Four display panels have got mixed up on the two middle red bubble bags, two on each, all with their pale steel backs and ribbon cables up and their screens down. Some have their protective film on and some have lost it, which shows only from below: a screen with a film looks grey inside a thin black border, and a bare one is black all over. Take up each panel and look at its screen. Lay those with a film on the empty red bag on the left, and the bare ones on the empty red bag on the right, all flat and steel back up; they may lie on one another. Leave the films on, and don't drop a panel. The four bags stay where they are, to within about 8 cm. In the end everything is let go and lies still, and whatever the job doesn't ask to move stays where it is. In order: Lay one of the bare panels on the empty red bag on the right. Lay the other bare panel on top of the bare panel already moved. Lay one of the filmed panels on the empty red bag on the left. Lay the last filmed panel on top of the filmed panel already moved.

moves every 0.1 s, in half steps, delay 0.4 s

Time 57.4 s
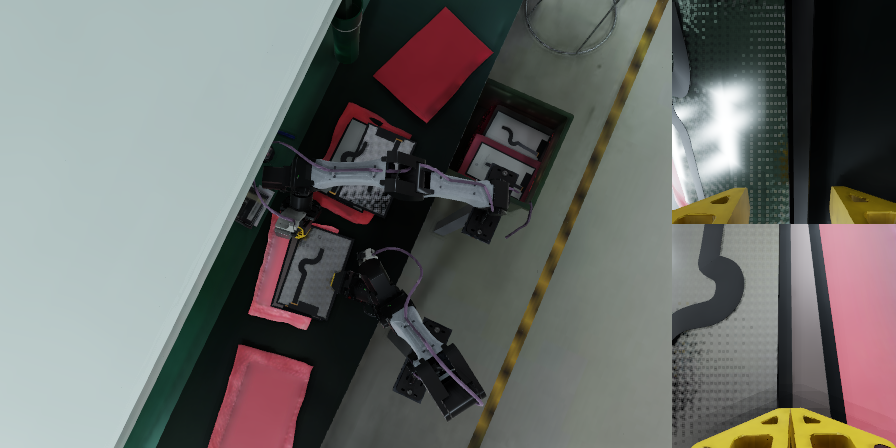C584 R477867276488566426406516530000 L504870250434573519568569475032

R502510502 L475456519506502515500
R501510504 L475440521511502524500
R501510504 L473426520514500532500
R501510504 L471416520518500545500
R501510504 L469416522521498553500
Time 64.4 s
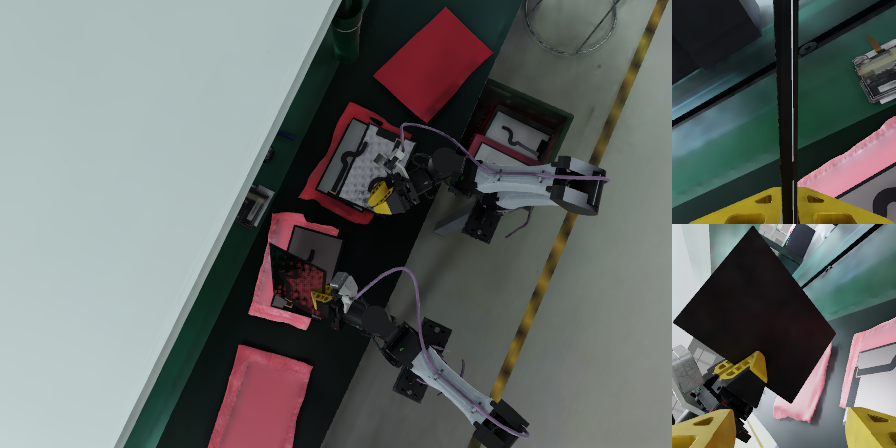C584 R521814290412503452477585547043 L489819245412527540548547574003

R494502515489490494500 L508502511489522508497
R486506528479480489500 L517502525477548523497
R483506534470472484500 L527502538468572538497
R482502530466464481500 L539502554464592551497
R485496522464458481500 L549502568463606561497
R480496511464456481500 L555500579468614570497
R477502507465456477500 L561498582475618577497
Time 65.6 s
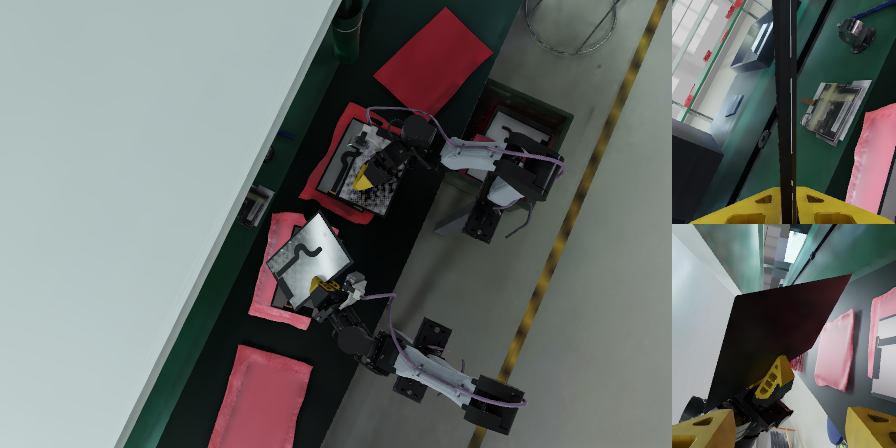C584 R511818302426504433488598519043 L493824253447520583557581517003

R502508484490488488500 L560480533519578567497
R497510479493492491500 L557488539514554542497
R486510470495494493500 L553496552507534523497
R481510463495496493486 L546506557503520507497
R476512468495498493486 L531514551498510498497
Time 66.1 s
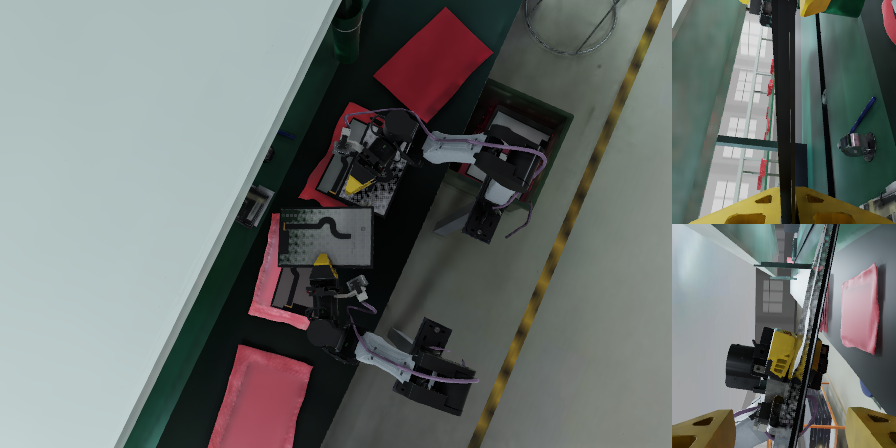C584 R507817300437502422496600505043 L497823264499504600515599497003

R482512483497502493462 L512520530497502493497
R487510494497502495469 L500520514495496489497
R492510499497502495488 L497522504494494489497
R494514497495502493500 L499518504495496491497
R494516497495502491500 L499518504495496491497
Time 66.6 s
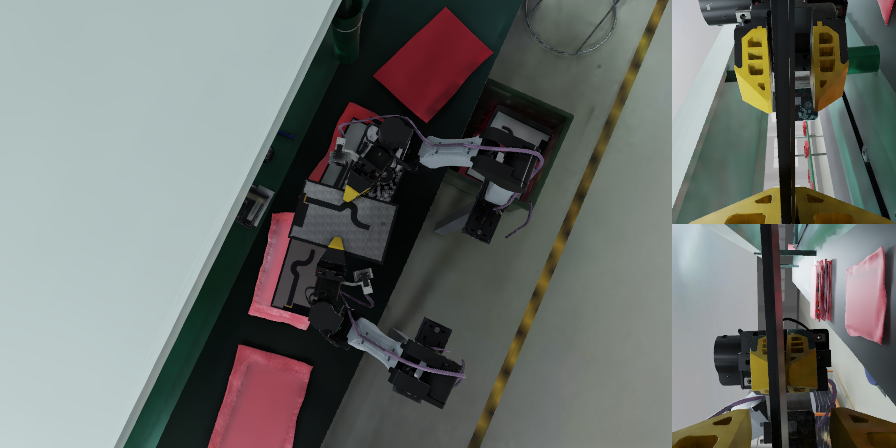C584 R505817294441502419498600504022 L504820273520499598496600502003

R494516497495502491500 L499518504495496491497
R496516497495502491498 L502518502495496491497
R496514497497502493498 L502516502495496491497
R496510497497502493498 L502514502497496493497
R496508497 L502512502497496495497
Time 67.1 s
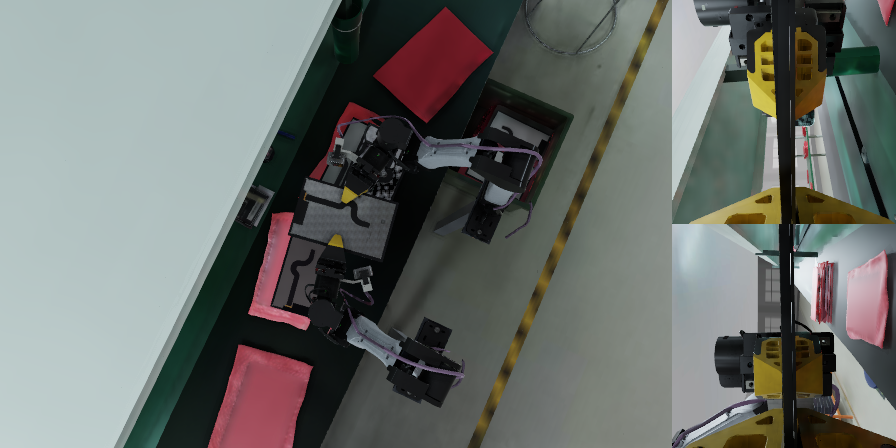C584 R504816294441501420496600504003 L504820274520499598496600502003

R498504498 L502510502
L502508502
L502506502
L502504502
L504504501
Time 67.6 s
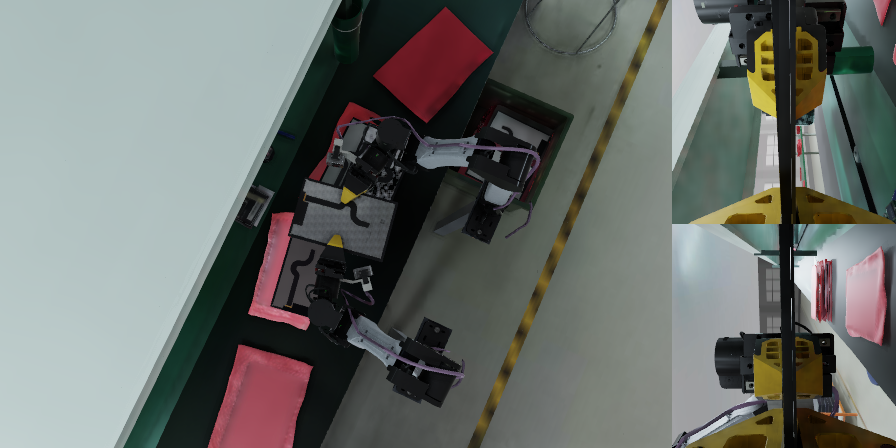C584 R504818294441502419499600503003 L504822274519500598499600500003

L504504501
L504504501500500500529
L504504501500500500529
R505498497 L506504499500502498521
R507492505503496507498 L507504493
R507490505503496507498 L507504493499506496500
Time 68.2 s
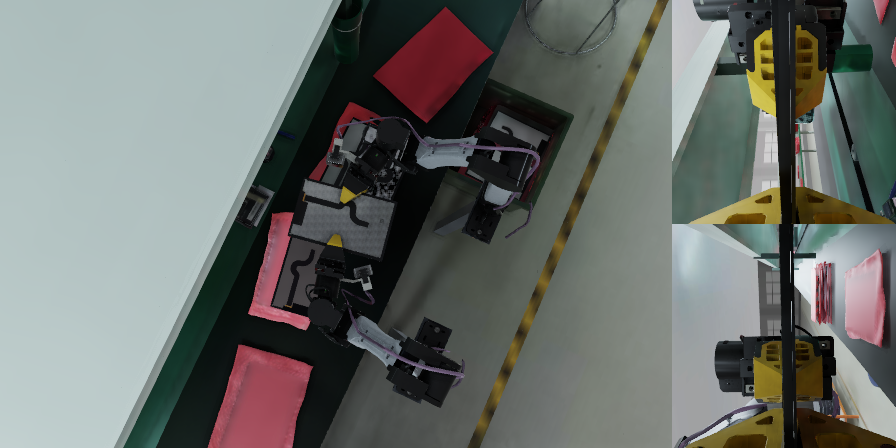C584 R503819294440502420501600502003 L504822274518500598500600500007

R507490505503496507498 L505502495499506496500
R513490510503496507498 L501502478499504496500
R518490519503496507498 L497502461
R531490549505502507498 L488502428
R544490573507508507498 L487496405
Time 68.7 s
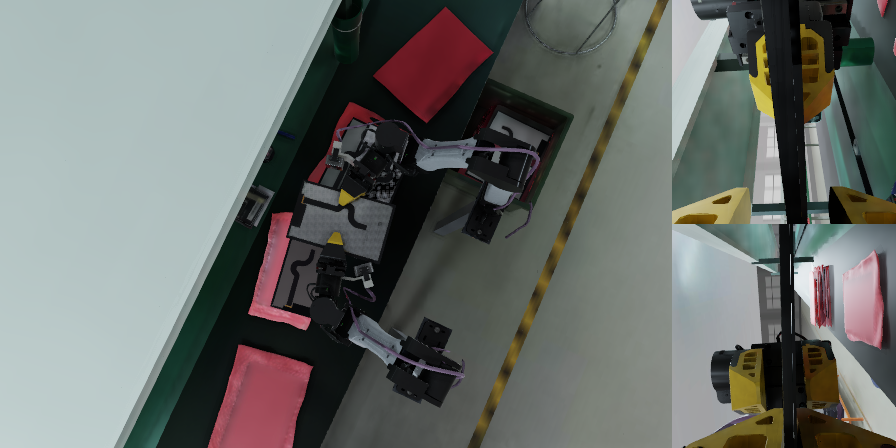C584 R503820293439503421503600501003 L504822275516500599498600500031

R566490606518538503498 L496492427500506500500
R578490620527564498498 L510492461500510500500
R589496628534582491498 L518496490500512498500
R584510633535590483498 L514500498500508498500
R583532639528596472498 L510498499
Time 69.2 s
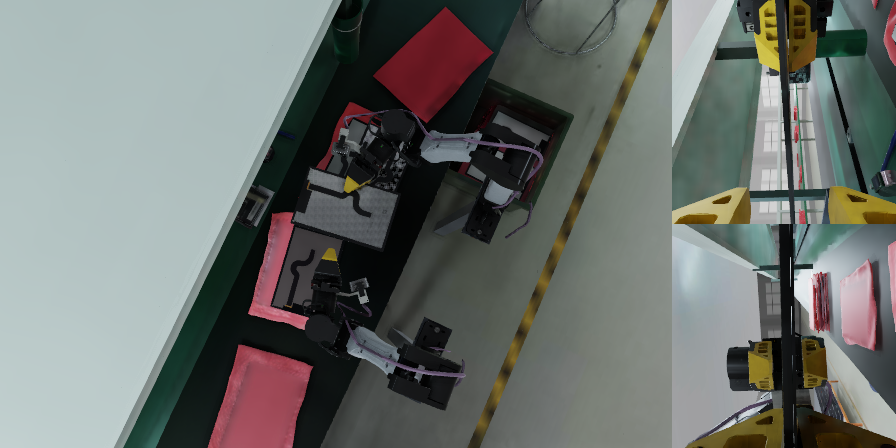C584 R507820303435504424503600502003 L500823264513500599500600500031

R584544643521598465498 L506500499
R590546644516598460498 L507504521488506484468
R592540645514598460498 L510506544478508471468
R598538645508598457498 L515516593454510443488
R600534648506600458498 L516534628431508419500
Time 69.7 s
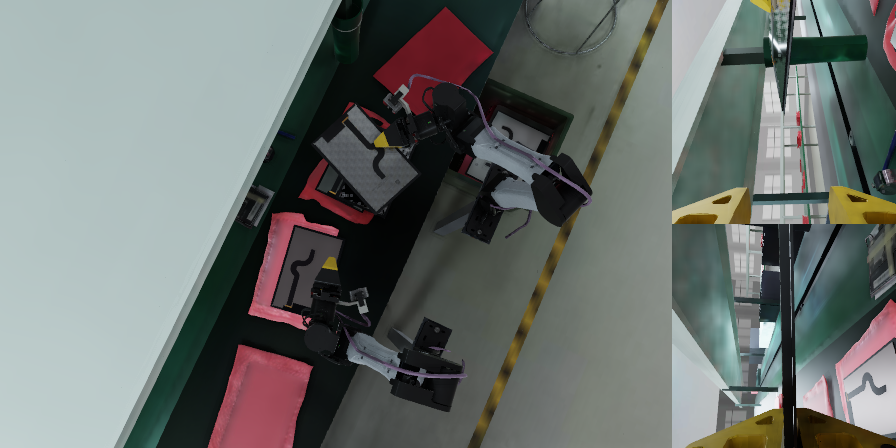C584 R524815331405517473512597519003 L501822261517500599499600501031

R604526650504600458498 L519568646409500402500
R607510655506600460498 L520602652391490389500
R608502659501600464498 L524628643378478390500
R612504660497602465498 L522632626375468397500
R611518653492602469498 L518632614376456409500
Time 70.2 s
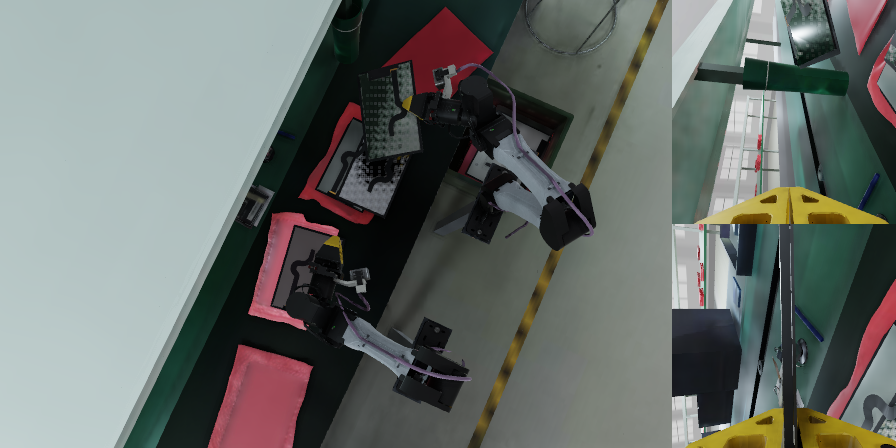C584 R543824358415542533546589505003 L504818276528511595519597483000

R610528645490602472498 L515632607376448420500
R587530610495578481498 L513638591380442432500
R566524578501554490498 L511644576385438441500
R538520544508530497498 L509624538405446458500
R518518533514518502498 L505602511424454469500
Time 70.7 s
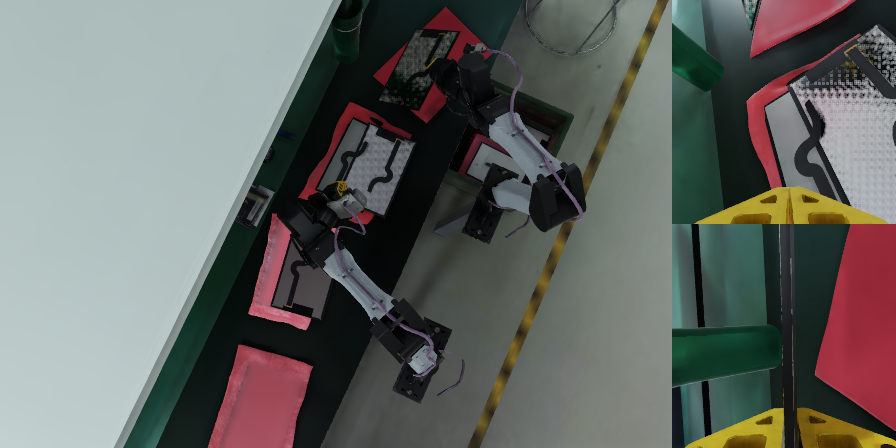C584 R562833386460563567560573467003 L509833309540549578567542439000

R506524525514510502498 L502564486448468482500
R503532519512508502498 L496530485469480491500
R501524518512506502498 L496516487482490495500
R501514520514506502498 L495512493490496499500
R501498522510506499516 L497512495494498499500
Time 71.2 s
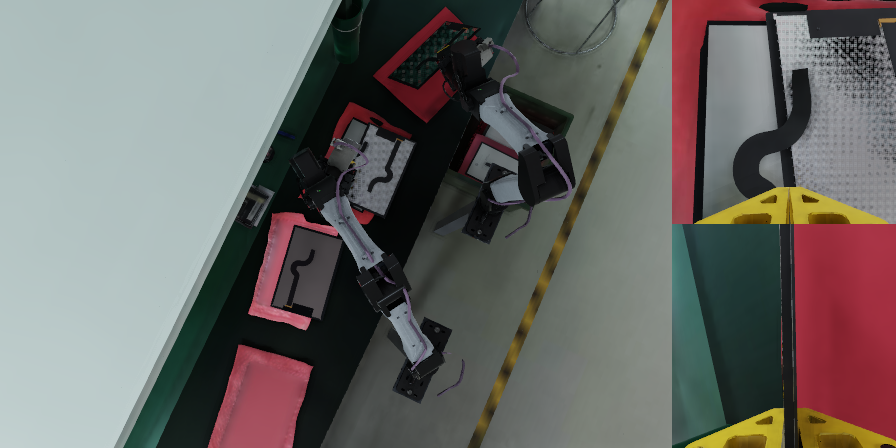C584 R572843396484569571555566449003 L512853327540574554587488453000

R499496520505504495516 L496516497
R511510508501504492524 L496514497
R518524499499504494513 L498512498
R524540489497504492511 L500506498
R529558482494502487505
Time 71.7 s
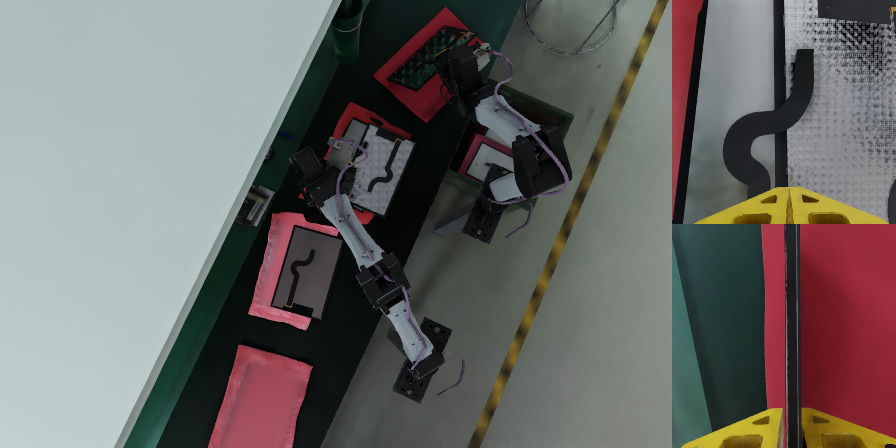C584 R572849397485567572553567449011 L512854326539578549590481460000

R531568478490502484500
R529566482490500482500
R524556487492500485500
R521550493494500485500
R523532491498500488500
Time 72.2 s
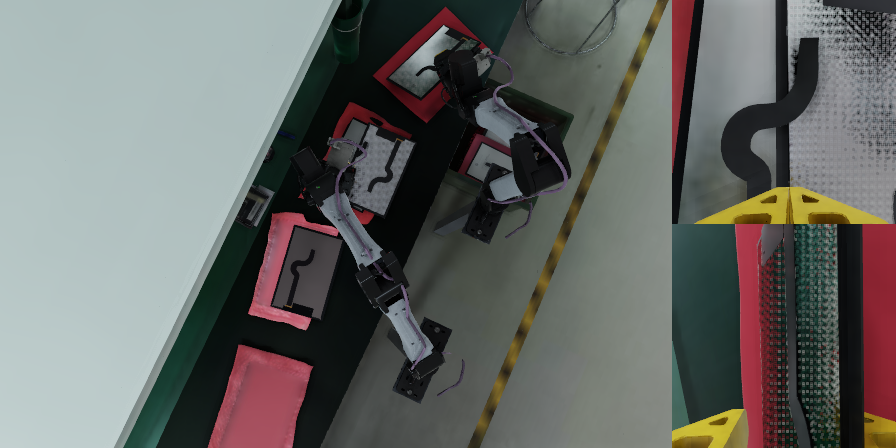C584 R575855395487570571554565446034 L512856325539579548590480460000

R526518486501500490500
R533506479503502492500
R536500475503502492500
R538490473503500494500
R536488473503500494500
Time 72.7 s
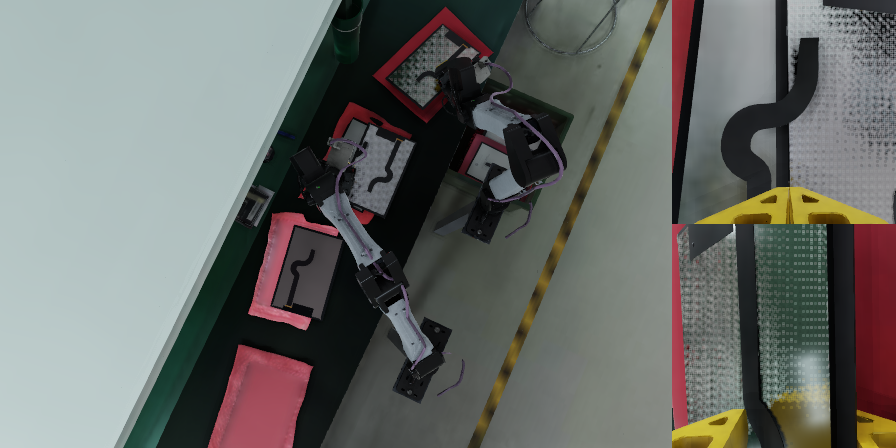C584 R578865392490575566558558443034 L512856325539579548590480460000

R525490479
R512502484499496494500
R506512487495496493500
R508516487493498495500
R508514487493498495500
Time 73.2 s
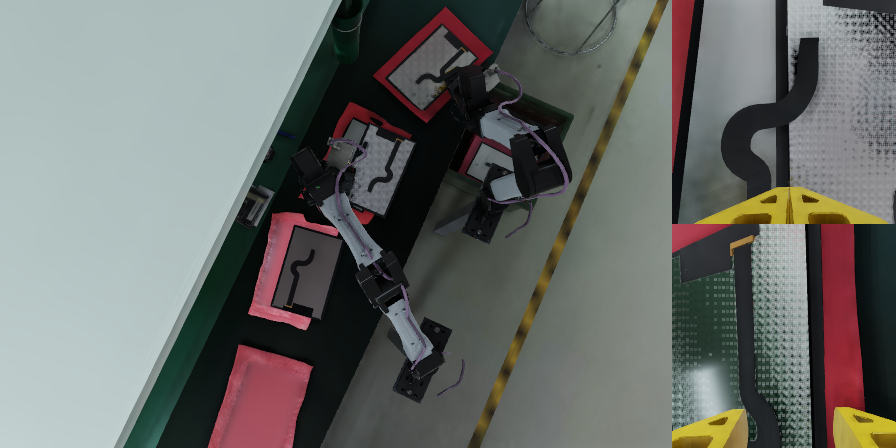C584 R584863388492573568557559443034 L512856325539579548590480460000

R508514487493498495500
R506514487495498495500
R506512489495500495500
R503508492
hold
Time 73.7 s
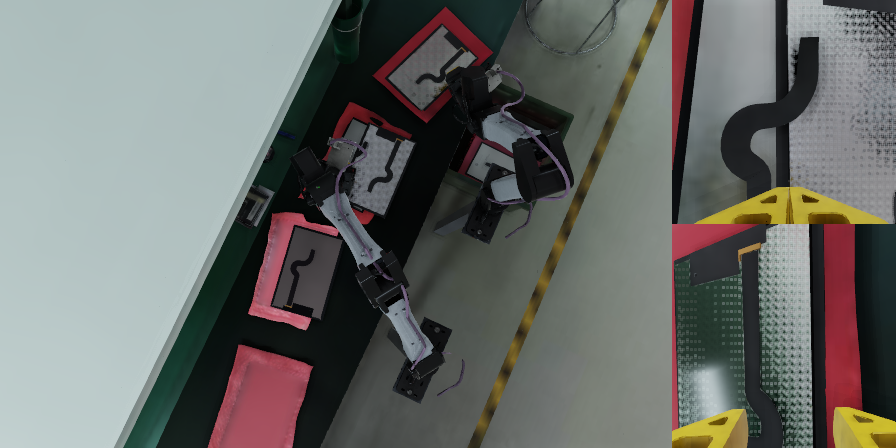C584 R585863387492572569558560444034 L512856325539579548590480460000

hold
hold
R502498502
R502498502
R502498502
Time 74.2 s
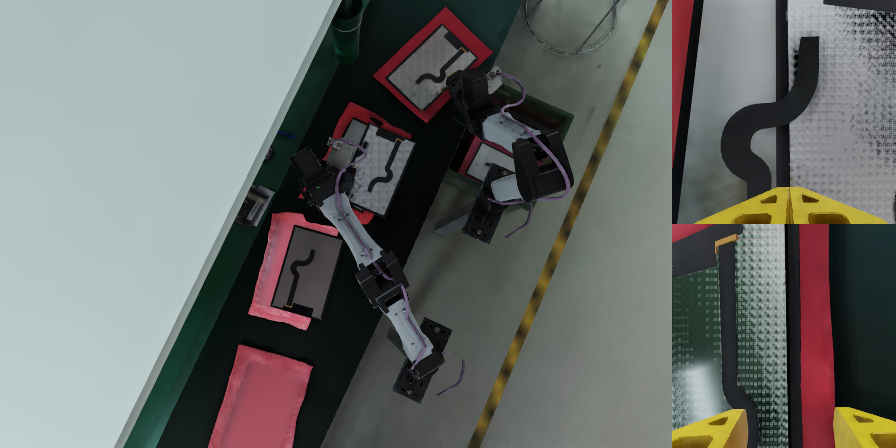C584 R585865385493574567559557443034 L512856325539579548590480460000

hold
hold
hold
hold
hold
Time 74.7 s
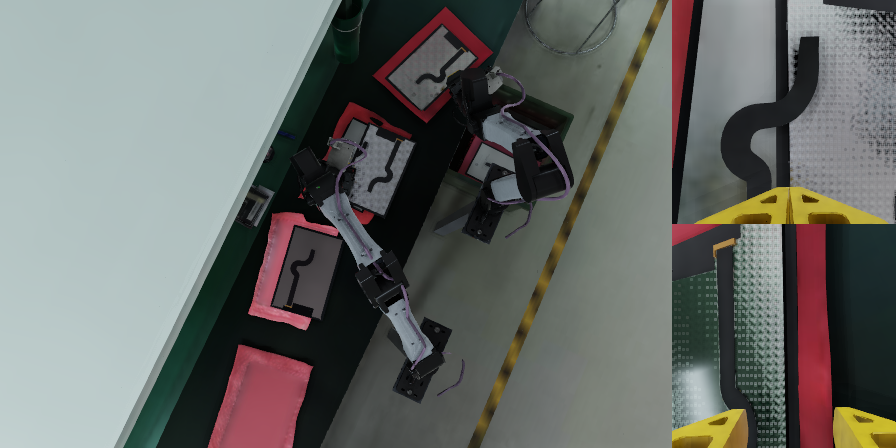C584 R586865385494574567559556443034 L512856325539579548590480460000

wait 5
R497484495
R494470489
R482442471505468482500
R470420457507438465500
R460416438510406443500
R453426422510386429500
R449450406512374419500
R446468395514370415500
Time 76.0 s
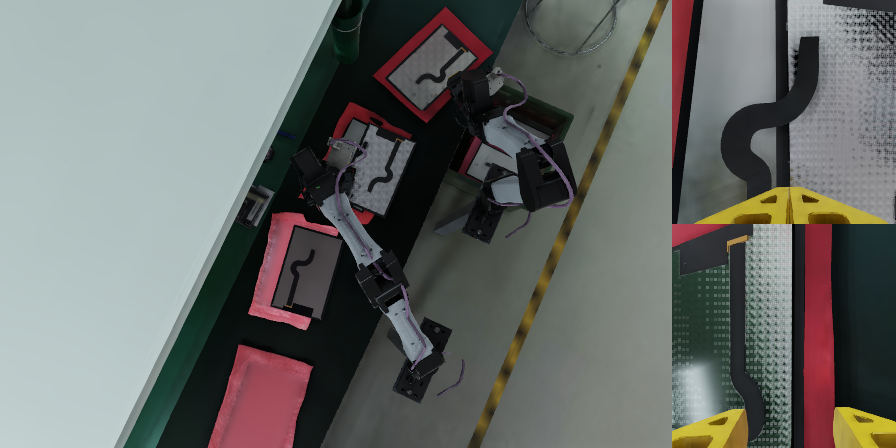C584 R585859383493573568564555447034 L512856325539579548590480460000

R445480389520368414500
R444484387526366417500
R446492387532368420500
R448500387535370422500
R449510388543370425500
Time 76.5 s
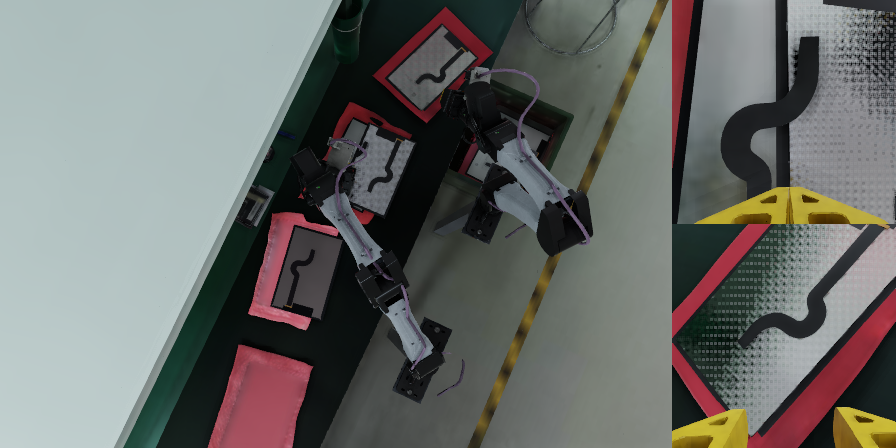C584 R575844368476570567597524509034 L512856325539579548590480460000

R453518390547372428500
R459530393552374431500
R462540398558378434500
R464550402562380436500
R465550406567380443500
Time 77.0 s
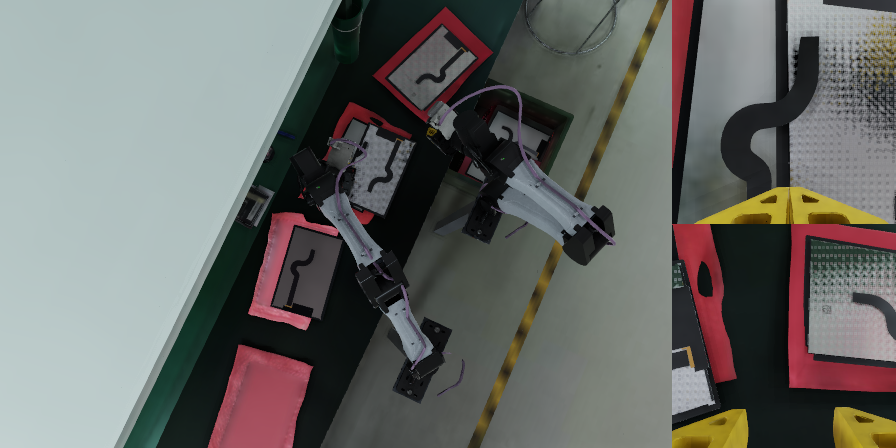C584 R561841345455570556556473578034 L512856325539579548590480460000

R466550416568384451500
R462552424568388459500
R467542447557412472500
R473530464543432482500
R482530483527460494500
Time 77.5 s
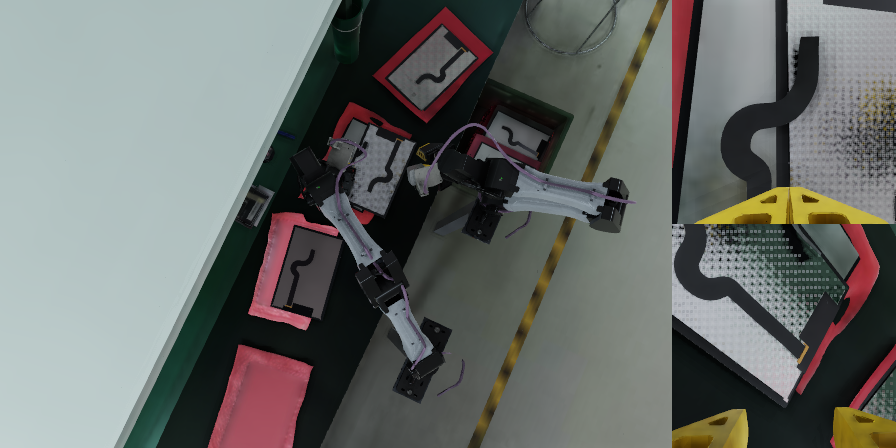C584 R553848322442571539471437572034 L512856325539579548590480460000

R487540490514478500500
R495552491508488501500
R495550493504492501500
R491538493501494504500
R489530494499496506500
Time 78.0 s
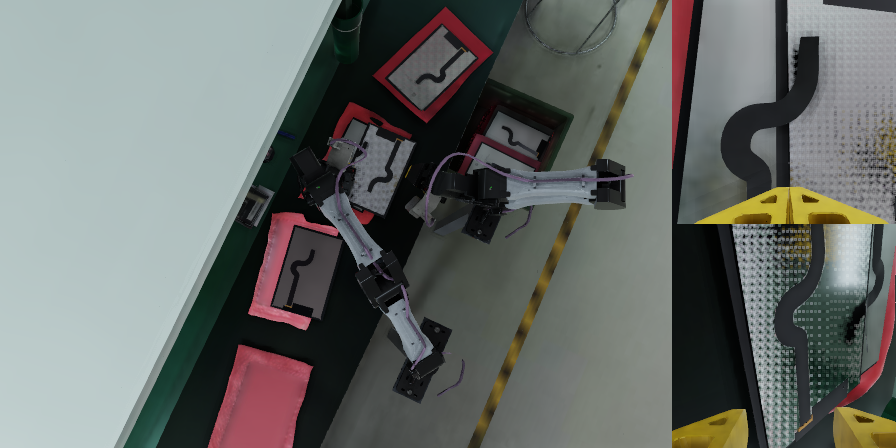C584 R550857314438572531434431530034 L512856325539579548590480460000

R491524495499496508500
R491524493499496506500
R493524493499496506500
R495524493
R495516493
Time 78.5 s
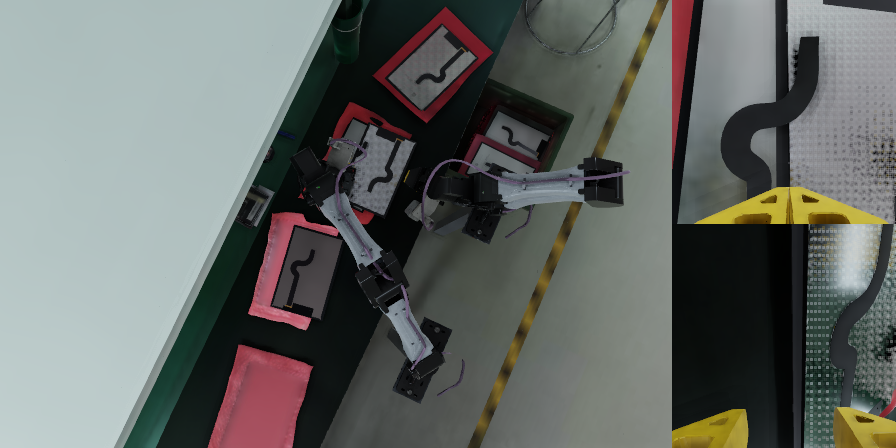C584 R551866313439573531432431526034 L512856325539579548590480460000

R493506493
R495502493
R499504494
R501506494
R501508494
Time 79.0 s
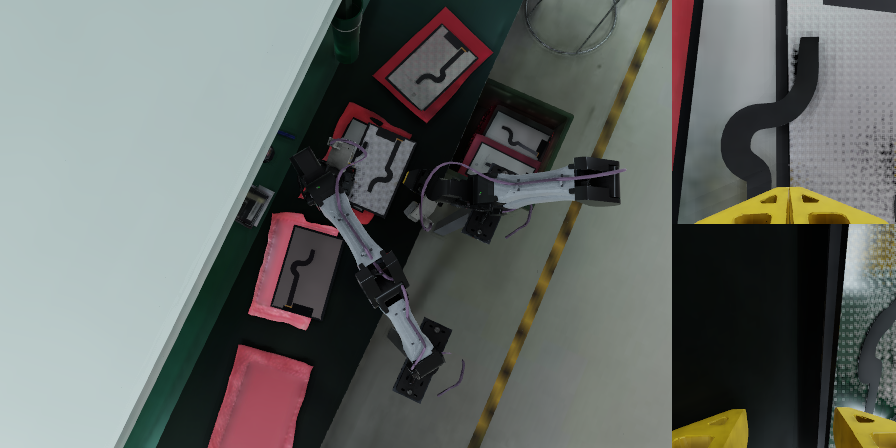C584 R550870313437572531433430526034 L512856325539579548590480460000

R501506494
R501504494
R499502496
R501502496
hold
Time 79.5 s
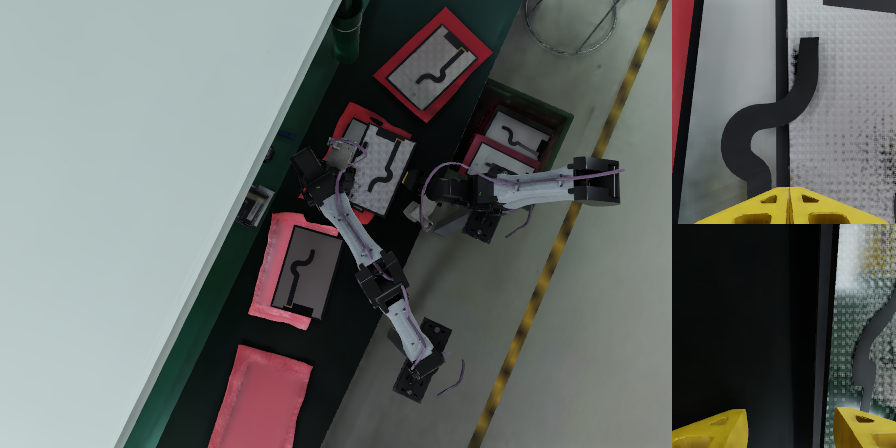C584 R550870313436571531434429526034 L512856325539579548590480460000

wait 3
R502508498
R502514498
R502514498
R504514499
R510514499499500494500
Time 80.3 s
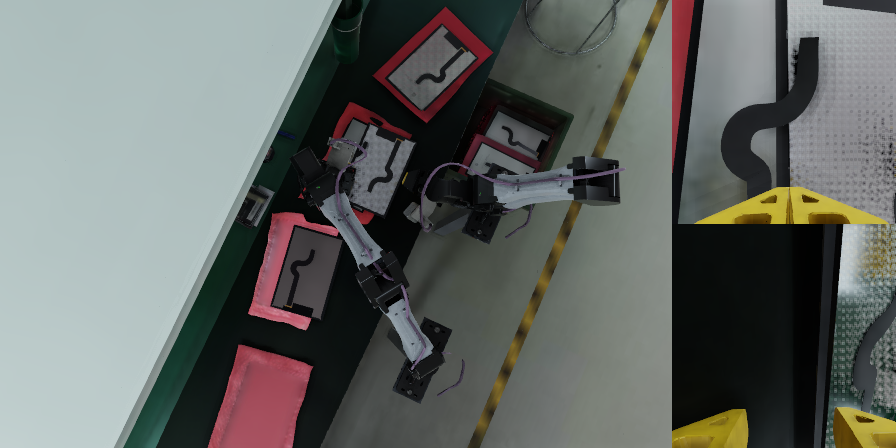C584 R550870313436570530434429525034 L512856325539579548590480460000

R512516500499500494500
R512516500499500492500
R512516500499500492500
R512516500499500492500
R514516500499502492500
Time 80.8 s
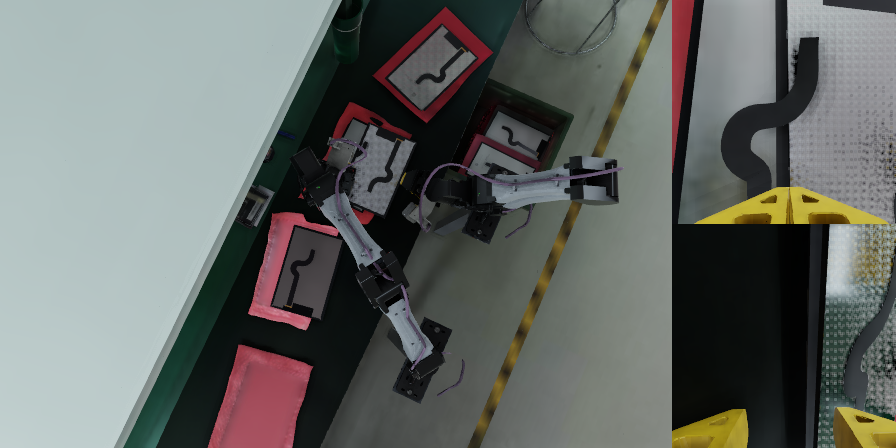C584 R548870313434569530436427525034 L512856325539579548590480460000

R514516500499502492500
R514498500499502492500 L501514504498500502500
R514482500499502492500 L505528507
R514480500497502492500 L505528507
R508476501499502494500 L503540508496502501500
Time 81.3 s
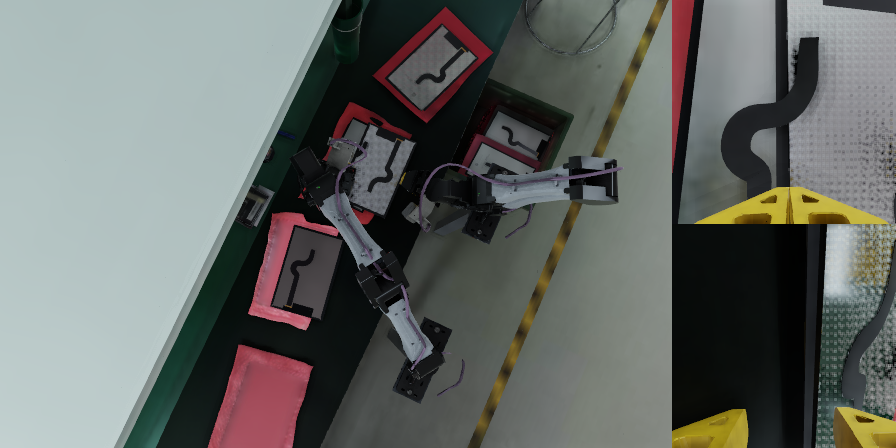C584 R548870313434568530436427524034 L512856325539579548590480460000

R496466501 L505542511
R488460502 L505544511
R481462503499504508500 L504550513495502503500
R477466505499504510500 L506556511493502503500
R473468506501504510500 L507564509492502503500
R471466506500504512500 L505564505490502501500
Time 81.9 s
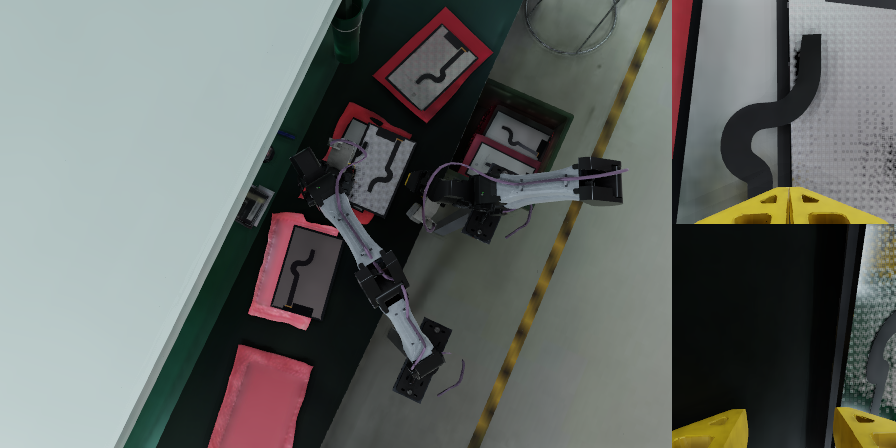C584 R552870312439573529431432524034 L512857326539579548590481460000

R467464507500506514500 L503570505488502500500
R467462507500506514500 L502572502488502500500
R464462509500506516500 L501566504490502503500
R467462507500506516500 L501556504492500503500
R469462508500506516500 L501548504492500503500
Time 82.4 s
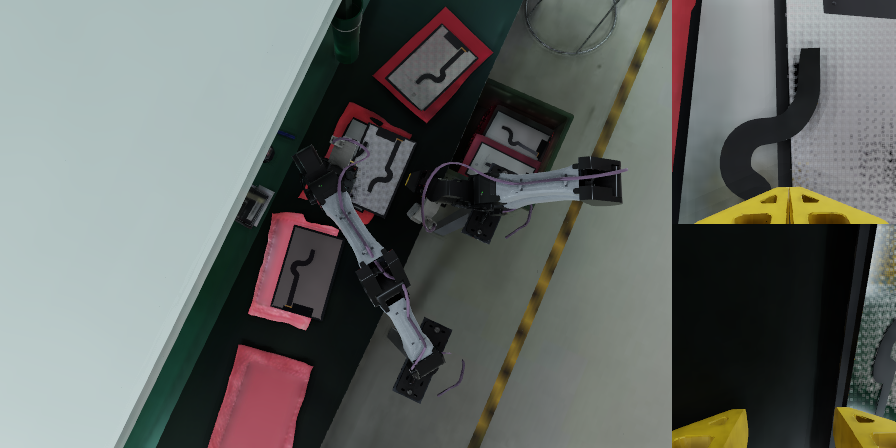C584 R553870312441575529429434524034 L513858327539578549589482458000

R471462508500506516500 L501548504492500503500
R471462506502504516500 L500548502492500503500
R473466506502504514500 L500548502492500503500
R481476505501504510500 L500544500492500503500
R489486505501502506500 L498528502
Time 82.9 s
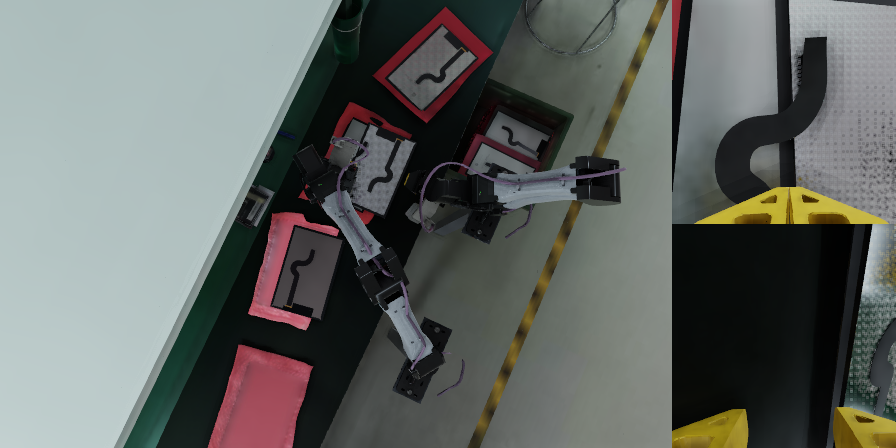C584 R552870312441575529429434525034 L513860327539578548589481458000

R497494504 L498516500
L500516498
R504502503 L501516494
R504504503 L501514494
R504504501 L503514494
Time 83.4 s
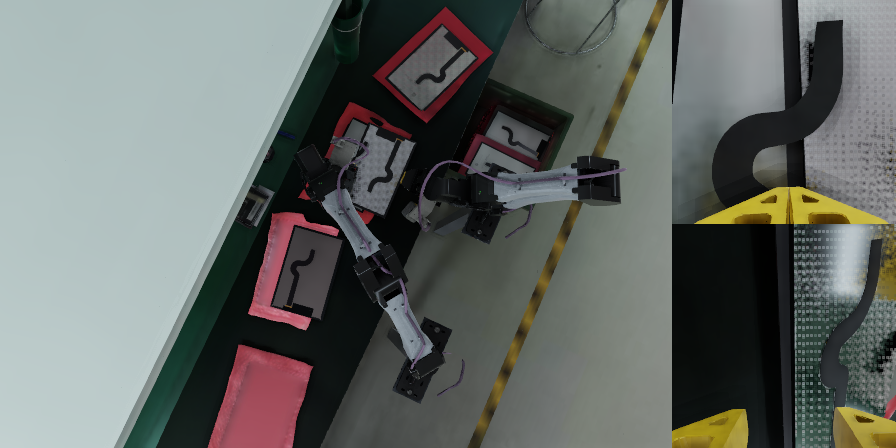C584 R548866313437571530433430526034 L513864328538580546589481458000

R502504500 L501514494
R502504500 L503514494
R502504498 L503514494
L503512494
L503512494
R502504500 L503512494
L503512494
L503512494
R492506503 L505512495492500499500
R481512507 L505512495490502501500
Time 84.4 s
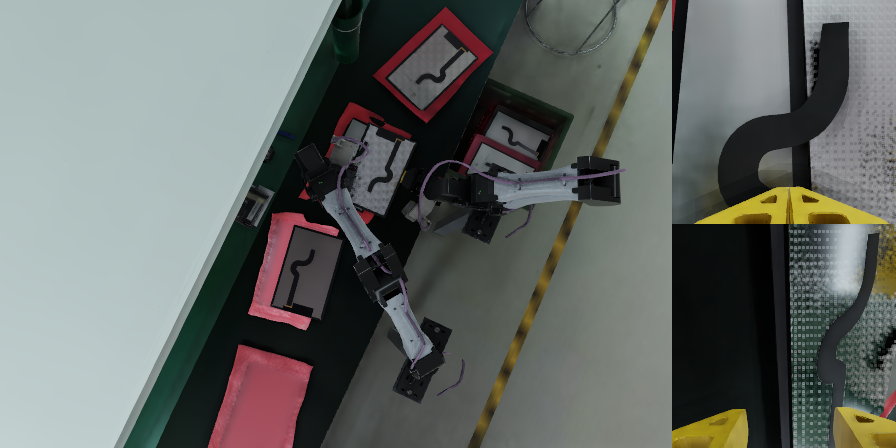C584 R548866313437571530434430526034 L513865328537580546589482458000

R476516511 L505512493490502501500
R475518508 L510508489490502499500
R471506506497498506500 L510508487492502497500
R469500504497498508500 L510508489494502497500
R471498504497498506500 L510508489494502497500
R473498502497496506500 L510508489494500497500
R478498501 L510508489494500497500
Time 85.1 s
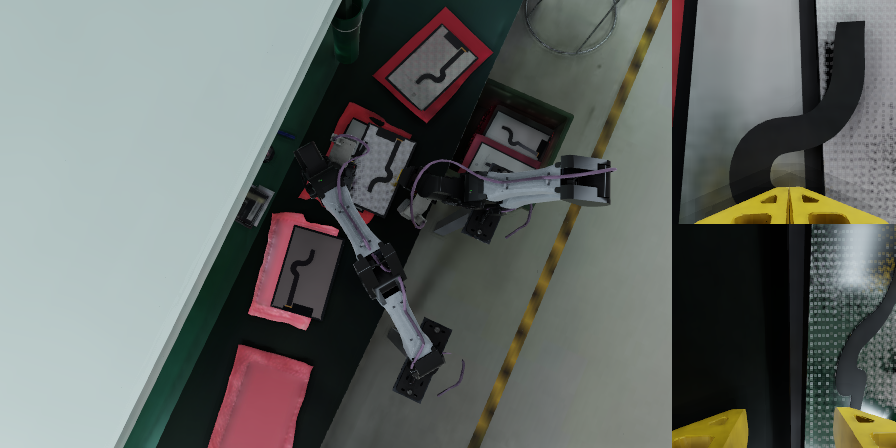C584 R546870315440574532431432526034 L512865329536582545590483459000

R482498499 L510508489494500497500
R480490501 L510508489495500495500
R475482503500496502500 L509506491495500495500
R475468503503496508500 L509508491495500495500
R475454503504498515500 L509506491495500495500
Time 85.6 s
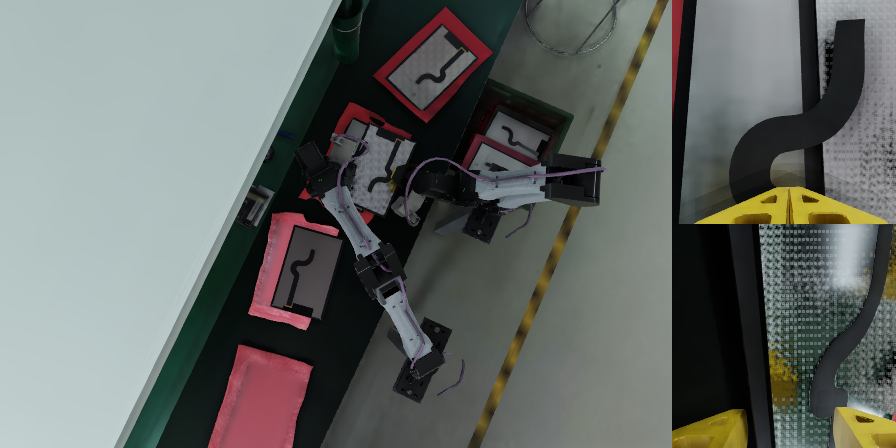C584 R542870317438571532433430526034 L512865329536582545589484458000

R475440505508498525500 L509506491495500495500
R473430504512498532500 L509508491495500495500
R471424506514500540494 L511508492495500495500
R471424508518500543494 L512508490495500495500
R468430510516500541492 L512508490495500495500
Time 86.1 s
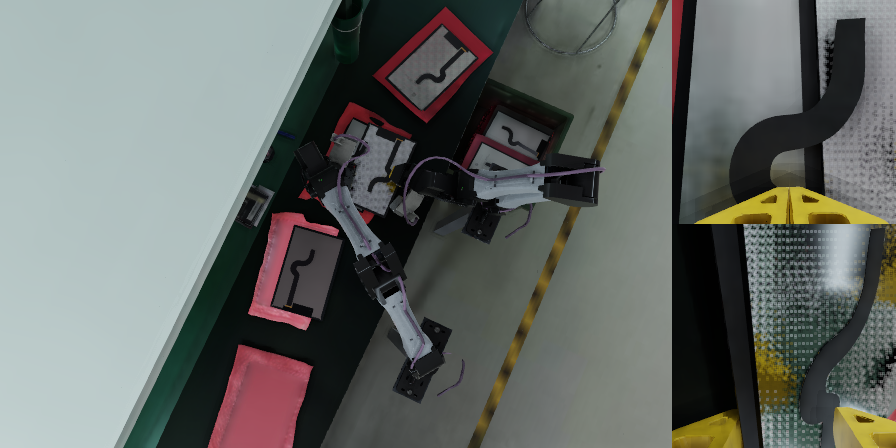C584 R541869317437571532433430525034 L512865329535582544590484459000

R466434509515500538495 L512508490495502495500
R462450511510502530491 L512508490495502493500
R462466513507502521493 L514508490495500493500
R464480511504500517490 L514508490495500493500
R466482511504500515493 L514508490495502493500
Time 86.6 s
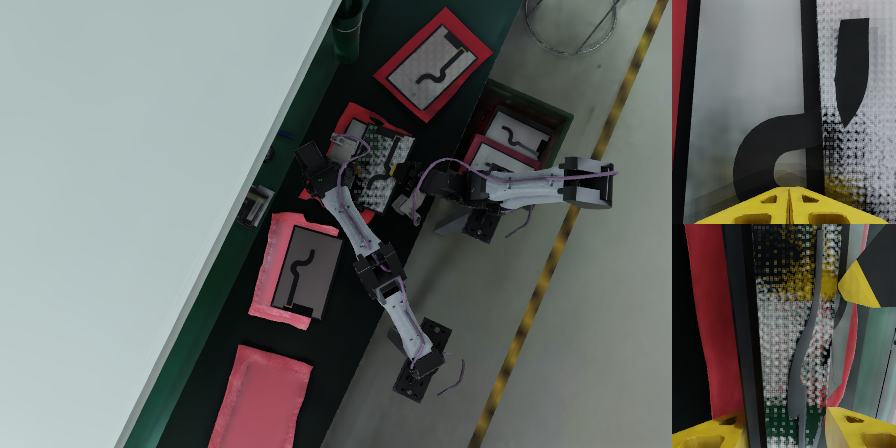C584 R539860318426557536446418519026 L512865329535582545590484459000

R468480510502500514500 L514508490495502493500
R473476506502500516500 L514506490495502493500
R480478501502498516500 L514508490495502493500
R486480498502498514500 L514508490495502493500
R492486497500498512487 L514508490495500493500
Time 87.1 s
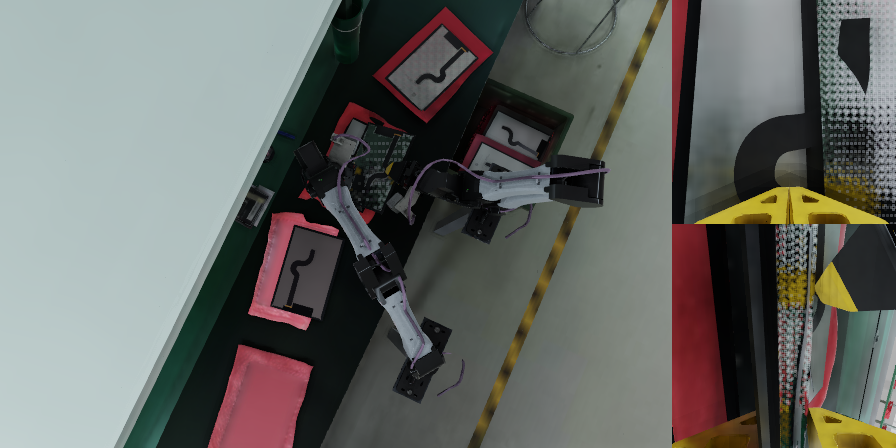C584 R535860320424553538449415517013 L512865329535583545590485459000

R496494497501498508487 L514508490495502493500
R496494497501500508500 L514508490495502493500
R501506496 L514508490495502493500
R501504496 L514506490495500493500
R501504496 L512506490495500493500
